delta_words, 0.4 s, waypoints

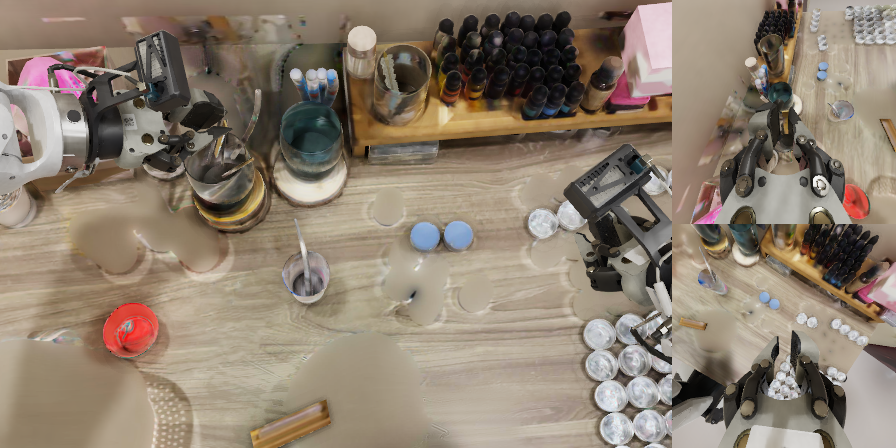R 253 800 247, -38 76 52, 81 0 59, 15. L -126 817 376, 83 48 28, 27 9 -96, 5. Camera 1032, 0 95 31, 100 0 0

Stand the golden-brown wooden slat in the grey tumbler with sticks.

R right 0 tipaway 0 close 1 L left 4 down 49 away 4 ccw 1 tipright 1 close 5
